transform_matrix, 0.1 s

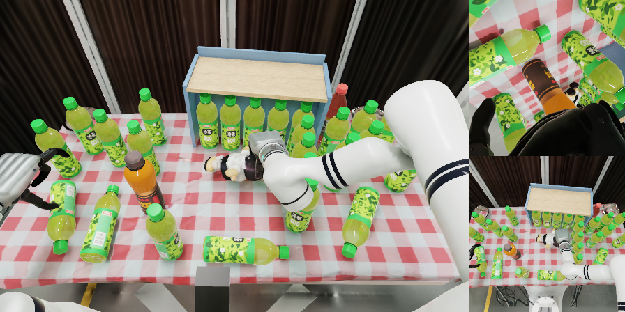R 462 -49 94, -9 46 -88, 98 18 -1, 65, tips -39 88 122, -53 140 135, -44 85 76, -55 85 59, -71 83 44. L 329 400 180, 36 -62 -70, 87 -5 49, 102, tips 37 69 134, 47 159 135, 51 84 90, 60 82 69, 72 87 49. Camera -20 -15 704, 64 3 -76, 5 -100 0
right matrix: -0.157 0.983 -0.094 0.462 0.867 0.182 0.464 -0.049 0.473 -0.009 -0.881 0.094; gripper: 0.065; thumb: -0.039 0.088 0.122; index: -0.053 0.140 0.135; middle: -0.044 0.085 0.076; ring: -0.055 0.085 0.059; little: -0.071 0.083 0.044
left matrix: 0.342 0.869 0.357 0.329 0.782 -0.053 -0.621 0.400 -0.520 0.492 -0.698 0.180; gripper: 0.102; thumb: 0.037 0.069 0.134; index: 0.047 0.159 0.135; middle: 0.051 0.084 0.090; ring: 0.060 0.082 0.069; little: 0.072 0.087 0.049

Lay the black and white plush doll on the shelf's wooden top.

right matrix: -0.161 0.983 -0.083 0.466 0.866 0.181 0.465 -0.049 0.473 0.003 -0.881 0.098; gripper: 0.021; thumb: -0.039 0.087 0.122
